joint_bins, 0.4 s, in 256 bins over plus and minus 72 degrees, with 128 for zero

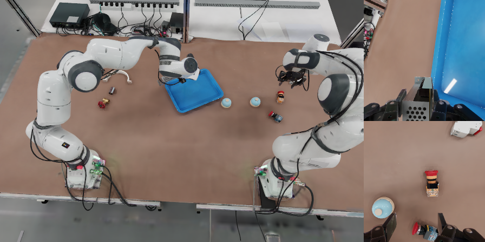R joints -9 -4 -2 -139 1 134 2, 468 -605 174, -3 1 -100, -20 -98 -1, 63. L joints -26 36 -33 -94 63 117 -32, 532 47 162, 53 24 -82, -66 -50 -57, 39. Camera -307 -29 1182, 45 2 -89, 5 -100 0

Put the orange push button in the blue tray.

126 143 127 128 129 145 126 191 115 142 135 140 139 128 126 1
